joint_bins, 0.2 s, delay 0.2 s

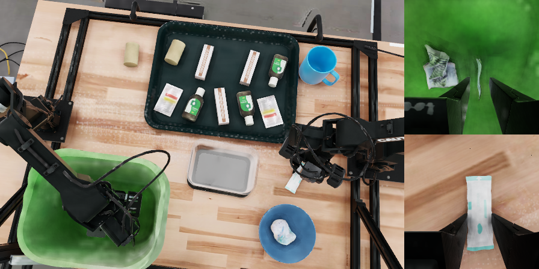R joints 1 73 21 -28 -22 -62, -62 -278 12, -36 17 -92, 44 90 -1, 28. L joints -40 105 74 -65 4 49, -205 238 79, 2 14 -99, -1 99 14, 22. Camera -222 -1 953, 25 2 -97, 12 -99 1

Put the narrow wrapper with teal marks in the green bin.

133 112 143 109 132 142 0 129 121 156 96 127 128 74
